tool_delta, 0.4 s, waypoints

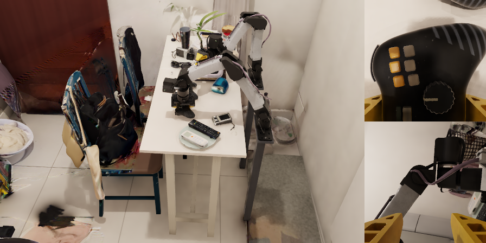R 71 957 1602, -52 -11 -85, -15 99 -3, 45. L -3 1151 1491, 0 91 41, 100 -1 1, 68. Camera 1203, 0 65 76, 100 1 0

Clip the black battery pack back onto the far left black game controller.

R500500500500500500501 L489505516498496501478
